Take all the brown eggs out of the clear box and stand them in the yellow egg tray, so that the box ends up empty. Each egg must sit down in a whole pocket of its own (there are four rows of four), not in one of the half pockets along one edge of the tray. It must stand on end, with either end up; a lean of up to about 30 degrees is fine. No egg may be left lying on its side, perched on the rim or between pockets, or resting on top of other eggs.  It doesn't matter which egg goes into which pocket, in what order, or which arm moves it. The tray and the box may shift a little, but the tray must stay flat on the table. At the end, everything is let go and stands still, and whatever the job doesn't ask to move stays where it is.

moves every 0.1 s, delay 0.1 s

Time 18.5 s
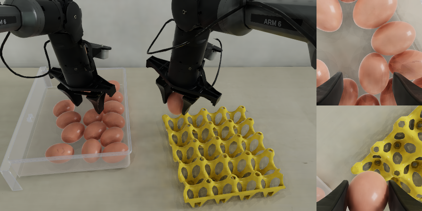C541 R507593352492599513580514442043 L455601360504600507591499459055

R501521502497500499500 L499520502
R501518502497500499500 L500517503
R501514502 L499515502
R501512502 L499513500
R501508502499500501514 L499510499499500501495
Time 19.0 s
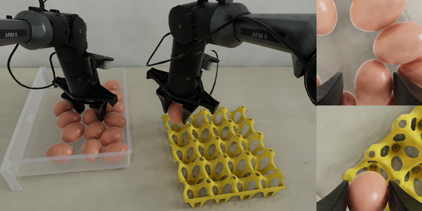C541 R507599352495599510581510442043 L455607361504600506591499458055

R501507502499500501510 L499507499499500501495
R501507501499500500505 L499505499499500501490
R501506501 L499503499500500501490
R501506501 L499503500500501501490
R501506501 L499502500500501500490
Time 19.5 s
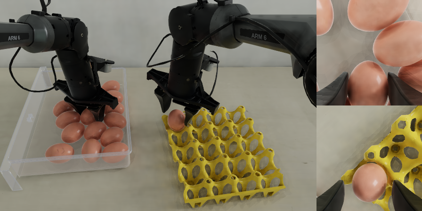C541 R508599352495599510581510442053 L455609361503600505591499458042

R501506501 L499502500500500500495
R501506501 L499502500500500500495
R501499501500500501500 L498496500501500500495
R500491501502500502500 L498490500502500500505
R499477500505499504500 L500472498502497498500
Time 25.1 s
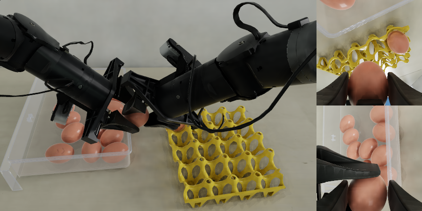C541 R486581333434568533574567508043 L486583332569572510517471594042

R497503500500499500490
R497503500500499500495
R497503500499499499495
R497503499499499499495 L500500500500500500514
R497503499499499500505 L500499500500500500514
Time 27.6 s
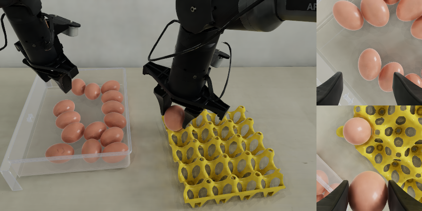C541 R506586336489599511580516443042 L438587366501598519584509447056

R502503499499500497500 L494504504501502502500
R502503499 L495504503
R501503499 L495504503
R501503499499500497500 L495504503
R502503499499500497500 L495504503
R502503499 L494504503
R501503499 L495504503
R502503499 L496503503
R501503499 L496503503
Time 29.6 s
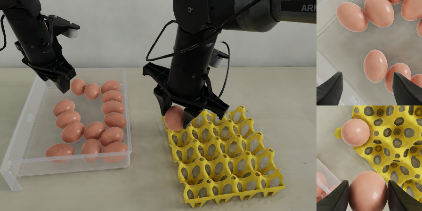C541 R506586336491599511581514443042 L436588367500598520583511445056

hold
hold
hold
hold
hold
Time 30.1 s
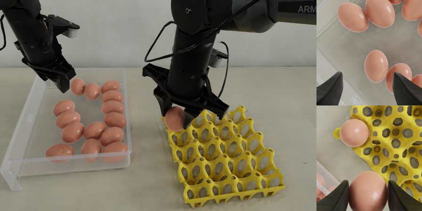C541 R506586336492599510581513442042 L436588367500598520582511445056

hold
R502502502499500499500 L499507500498499501500
R504505504 L499514500496499501500
R508510508497500498500 L499522499494497501500
R512515513496500497500 L498527497492496500500
R512520512496500497500 L498529496492496500500
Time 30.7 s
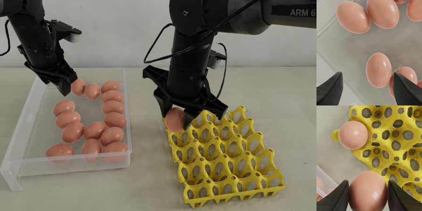C541 R506588337493599509581511442042 L436591369499598518582511444056

R510522508496499497500 L499530495492497501500
R506522504496499498500 L500527496494498501500
R504521503496499498500 L501525497495499500500
R503517502497500498500 L502520498497499500500
R502514502 L501521497497499500500
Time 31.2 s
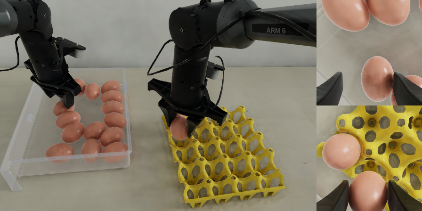C541 R509598340498600503581503442042 L435603368498599511584508446056

R502509502 L502517497
R501507502 L502511498
R501504502500500501514 L502507497499499500495
R501502502500500501511 L502505496499499500495
R502501502500500500505 L501504495498499500490
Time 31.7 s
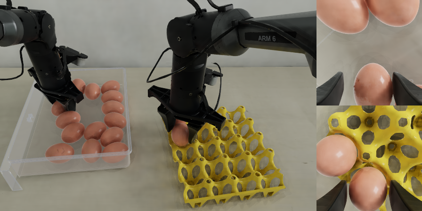C541 R510601339500600501581501442050 L435607369498599510584507446053

R502501502 L501504495498499500490
R501501502 L502503495498499500490
R501501503 L502503496498499500490
R501501502 L501503496498499500490
R501501502 L502503495498499500495
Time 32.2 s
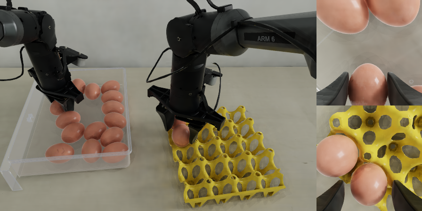C541 R509601340499600501581501442053 L435608369498599510584507446042

R502501502 L501503495498499500495
R502495502502500502500 L501497496499499500495
R502489502503500502500 L502490495500499500505
R501475501506499504500 L502473495502499499500
R500463500509498507500 L503456494505498498500
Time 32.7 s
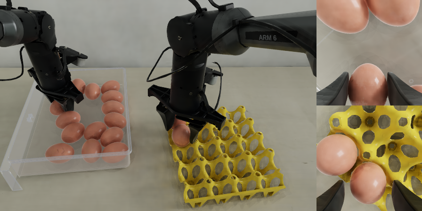C541 R510600339499600501581502442053 L435607369498599510584507446041

R496463498512494510500 L512450488504490494500
R491469497513491512500 L519453481501482490500
R487477494514487514507 L535469469493468482500
R483480491515485516507 L548482460487458475500
R481481490516484517500 L559489453480450470500
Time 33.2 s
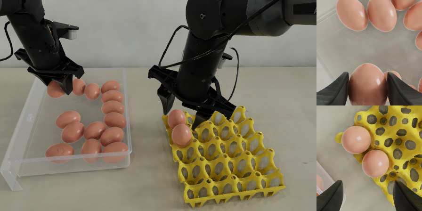C541 R508587338485598515586520453057 L440590365506599515595499467041

R479479491517483518500 L563491451476446468500
R479478491517483518500 L564489451471445468500
R480478491517484518500 L564487451467446469500
R482478492517484518500 L564486453466447469500
R484477493518485517500 L564486453467448470500
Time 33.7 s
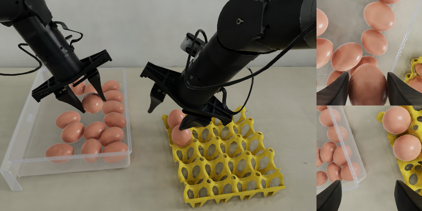C541 R500581332457587526586548481059 L464588347541591500581464547041

R487479494517487515500 L559486460472452473500
R489480496515489514500 L553487466477456476500
R494485499511493510500 L538489477485468482500
R498488501508496507500 L526491484490478488500
R501492503505500504500 L514492492495488493500
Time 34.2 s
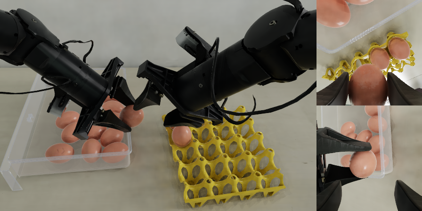C541 R493574328436572529576565506059 L484585334566575507526469591042

R503495503503502502500 L508494494497494496500
R504497503502502501500 L505495495498498497500
R505497503502503501500 L504496494
R504497503502502501500 L504496494
R505497504502503501500 L504496493
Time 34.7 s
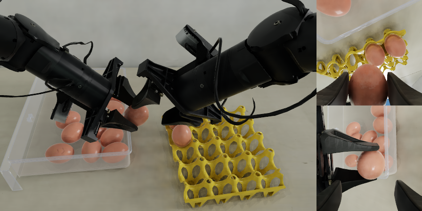C541 R493573328434570529574566509059 L485584334568573511518470594042

R504497504502503501500 L504496493
R505498504501503501500 L504496493
R505498503 L504496494
R505498503 L504496494
R504498503 L504496494
R504497503 L504496493
R505497503 L504496494
R504497503 L503497494
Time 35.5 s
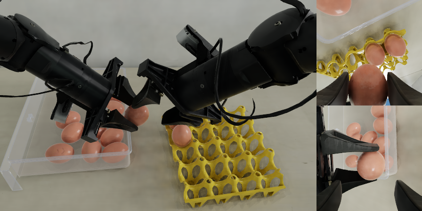C541 R493573328434569529574567509059 L486584334568572511517470594042

R504497503 L503497494
R504497503 L503497494
R504497503 L503497495
R504497503 L503497495
R504498503 L503497495
R503499503 L503497495
R503500502 L503497495
R502499502 L503498495
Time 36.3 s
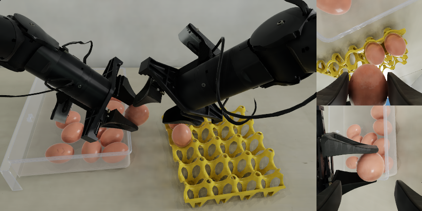C541 R493573329434569531574567508059 L486583334568572511517470594042

R502500501 L502499495
R502499501 L501500496
R502499501 L501500498
R502499501
R502499502
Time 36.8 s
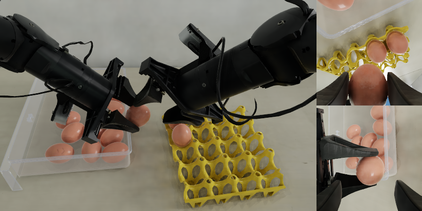C541 R493573329434569531574567508059 L486583333569572510517470594042

R502499502
R502500501
R501500501
R501500501
R497505504
R492510506
R487517509
R483521511
R482519511
R483515510
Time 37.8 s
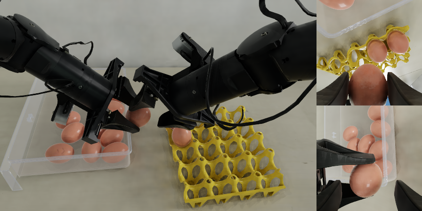C541 R490578331435569531574567507059 L486583332569572510517471594042

R486511508
R489508507
R493505505501500500495
R496502503501500500495
R497501502501500500490
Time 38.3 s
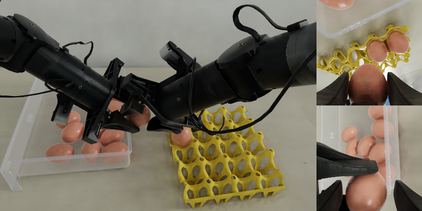C541 R486582333434569531574567507056 L486583332569572510517471594042

R497501502501500500490
R497501502501500500490
R498501502501500500490
R498501502501500500490
R498502502501499499490
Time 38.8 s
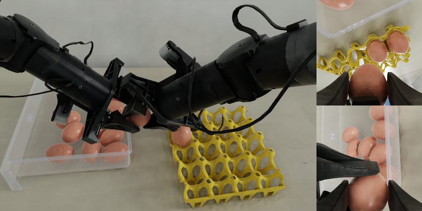C541 R486582333434568532574567507042 L486583332569572510517471594042

R498502502501500499495
R498502501501500500495
R498501502501500500495 L499499500500500500515
R499502502501500499505 L499499500500500500515
R502501500 L495498501500500501508
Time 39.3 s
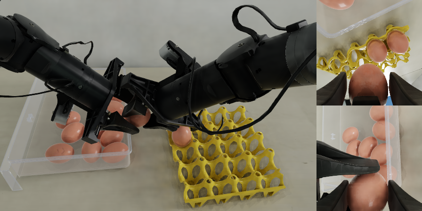C541 R486582333434568532573567508042 L486583332569572510517471594051

R506500499 L491498501
R515499496 L481496503501502501500
R524497494499500499500 L472495505502503502500
R526496493497503496500 L466497510508514505500
R522497492494505494500 L465499513513524508500
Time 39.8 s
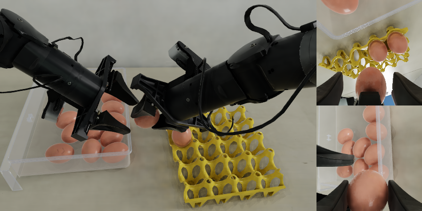C541 R491582333436569533575566506042 L482581332569572508519471594055

R517501491490509491500 L464504517520536513500
R515504491487511488500 L463511519524544516500
R513504492486513487500 L462514521529548520500
R512502492486513486500 L461515522533549522500
R512503492487514486500 L460514524534551522500
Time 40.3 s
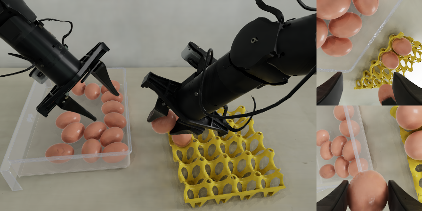C541 R499583330452583529583554485042 L469581340557582499568454558055

R513503493487514485500 L459514525533552523500
R513506493486514485500 L459513526529554523500
R514509492485514484500 L459513526527555524500
R515509491485514484500 L459513527523555523500
R515509491485514484500 L459513526520556523500
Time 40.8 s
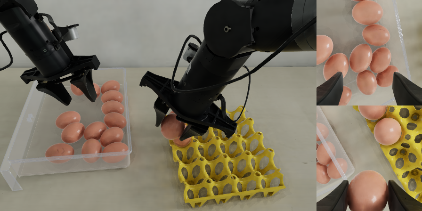C541 R503583327472594521586534463042 L456584348533594504593468484055

R514507492486513486500 L462511525516551520500
R512507493487512487500 L465510522513546518500
R509505494491508490500 L474508516510532513500
R507504495494505493500 L481507512508522509500
R504503497497502495500 L488506508505511505500
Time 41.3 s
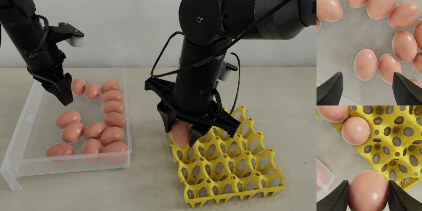C541 R508586325492599507581511443042 L443587355513599509562499421055

R502503498498501497500 L491506506503505503500
R501502499 L493505504
R501502499 L493505504
R501502499 L493505504
R501502499 L493505504
R501502499 L493505504
R501502499 L493504504
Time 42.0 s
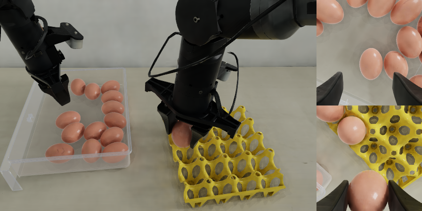C541 R508586324494600505581508442042 L442587356512599511556503417055

L495504503
L497504502
L498504501
L498504501
L499504501
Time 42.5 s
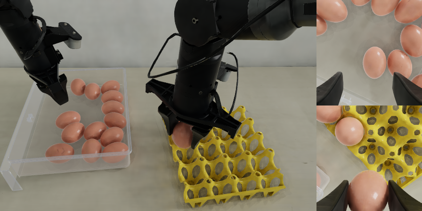C541 R509586324495600505581507442042 L441587357511599512556504417055

L498504501
L498504501
L498504501
L499504501
L499503501
L499503500
L499502500
L499502500
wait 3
R501502503 L500508500498500501500
R503505505499500499500 L500515500495501501500
R506511509498499498500 L501522500493502501500
R510515513497499497500 L502525499493502501500
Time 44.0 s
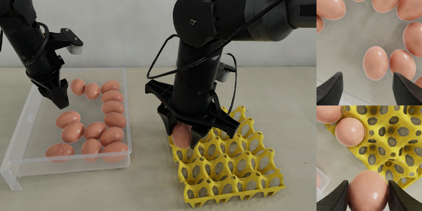C541 R508587324496600505581506442042 L441590357510599510556503417055

R511520512496499497500 L502525498493502501500
R509522509496500497500 L502526499493502500500
R506522505498500498500 L503523500494501500500
R503522504 L504521500495501500500
R502518504 L504516500497501500500
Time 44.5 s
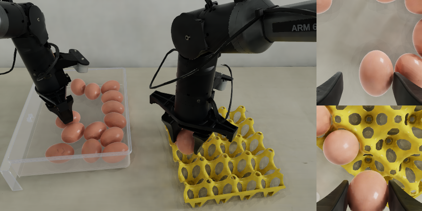C541 R511595327500600499581499442042 L440603357509600501555496416055

R502517503 L504514500
R502513502 L504509502
R502510502 L504506502
R502507502500500500514 L504503502500500499495
R502505501500500500511 L504501502500500499495
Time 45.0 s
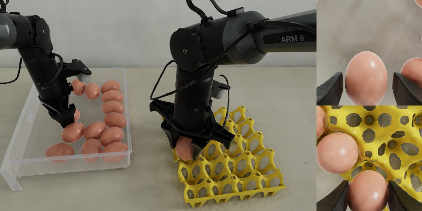C541 R511600328500600499581499442045 L440609357509600497555493417054

R503504501500500500505 L504499501500501499490
R503503501 L504498502500501499490
R502503501 L504497502501500499490
R502502501 L504497502501500499490
R502503501 L504497501500500499490
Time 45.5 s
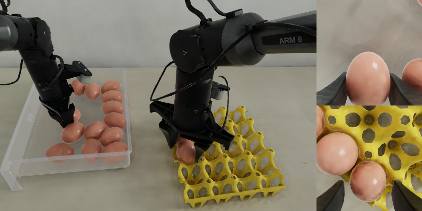C541 R511601328501600499581499442053 L440610357509600497554493416042

R502503501 L504497501500500499495
R502503501 L504497501500500499495
R502496501501500501500 L504490501502500499495
R503490501 L504484501503500499505
R502477501503499503500 L506467499504496498500
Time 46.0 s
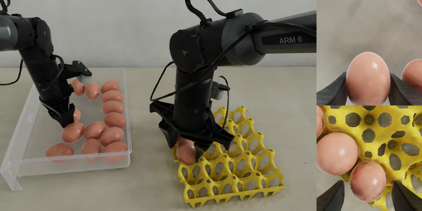C541 R511601328501600499581499442053 L440610357509600497554493416042

R500464501505498504500 L508451497505492497500
R497463501508495507500 L517447492503480493500
R494469499509492509500 L526450485500469490500
R490477499511489512507 L536466478492458485500
R485481500513487514507 L541479474486451482500
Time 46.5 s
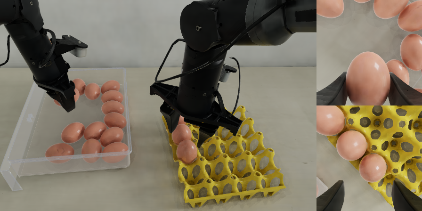C541 R511590328495600506584507446053 L443594357513599506568495427042

R483482502514487516500 L544487472480447480500
R482481503515487517500 L544488472477446479500
R483481503515487517500 L545487473474447479500
R483480504516487517500 L545486473471448479500
R483479504516486517500 L545486474468450480500
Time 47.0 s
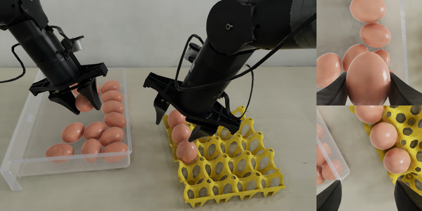C541 R504584328471593520588535468059 L461589346538593498593462502042

R483479504516487517500 L545485474466451481500
R484479504517487516500 L545485475468451482500
R485478504517488516500 L545485476471450482500
R487479504515489515500 L541486481477453485500
R489480504514490514500 L537486485481456486500
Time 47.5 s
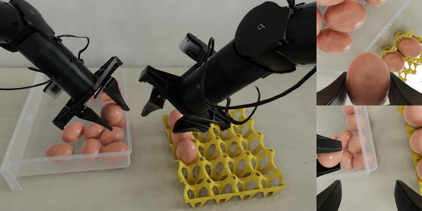C541 R497578328446579528582557495059 L478586336562579496553462575042

R493484504511494510500 L526488490487468490500
R496488504508497507500 L518490494491479493500
R499491504505500504500 L510492498496489496500
R502494504503501502500 L506493499498495497500
R503495504 L504493499
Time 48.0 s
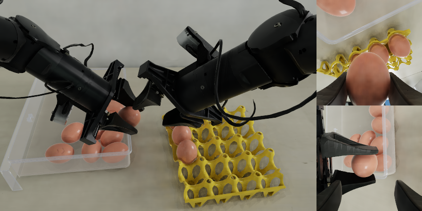C541 R493574328435570529574566508059 L486585333568573509520471594042

R503495503 L503494498
R503495503 L503494498
R503495503 L503494498
R503495503 L502494498
R503495503 L502494498
R503495503 L503494498
R503496503 L503494498
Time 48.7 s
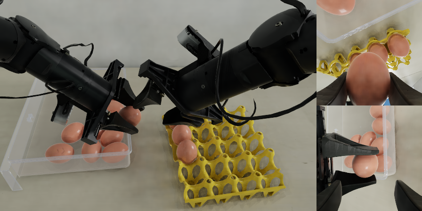C541 R493573328435569530574566509059 L486584333568573509518471594042

R502498502 L502494498
L502494498
L503494498
L503494498
R493506503 L502494498
R485511507 L503494498
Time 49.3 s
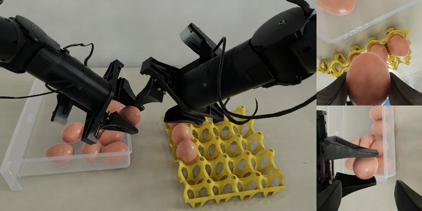C541 R494573329435569531574567508059 L486584333568573509518471594042

R477518511 L503494498
R471523513 L503494498
R472522512 L502494498
R475520511 L502494498
R480515509 L502495498
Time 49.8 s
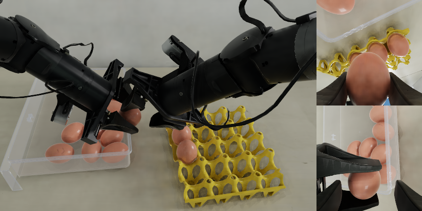C541 R486580333435569532574567507059 L486584333568572510518471594042

R484511507 L502496498
R490506504500499501495 L502497498
R493503502500499501495 L502497498
R495502500500499500490 L502498499
R495502500500499500490 L501499499
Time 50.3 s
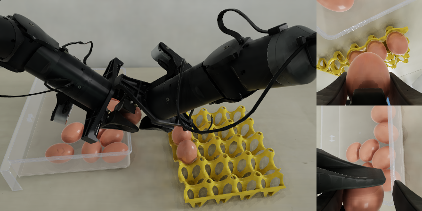C541 R482584335435569532574567507053 L486583333569572510517471594042

R495502500500499500490 L501499499
R497503500500499500490 L501499499
R498504500500500500490 L501499499
R498504500500500499490 L501499499
R499504500500500499495 L501499499
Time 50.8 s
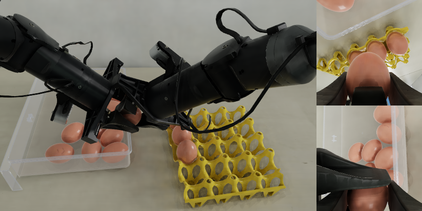C541 R482583335434568532573567508042 L486583333569572510517471594042

R499504500499500499495 L501499499
R499504500499500499495 L501498499500500500514
R498504500499500499505 L500498498500500500514
R502503499 L496497499500500500509
R505502498 L492498500
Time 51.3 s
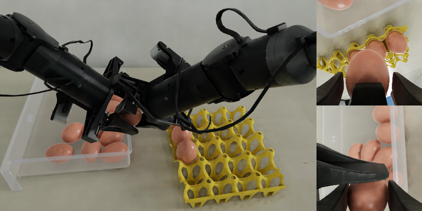C541 R482583335434568532573568507042 L486583333569572511517470594055

R515500495 L482497501500502501500
R524498492499500498500 L472496503501504502500
R525496488496503496500 L466499506506514506500
R523497485492506493500 L465501509512524509500
R521501479487509489500 L465506512519537514500
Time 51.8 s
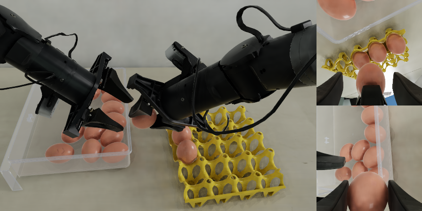C541 R490583334438571534576565503042 L479580333568573507524468592055

R520505476484512485500 L464512512522545517500
R520507474482514483500 L463516513527550521500
R519505474481516481500 L461516515530551522500
R520503476482516481500 L460516516531552523500
R522502477483517480500 L460515518529553523500
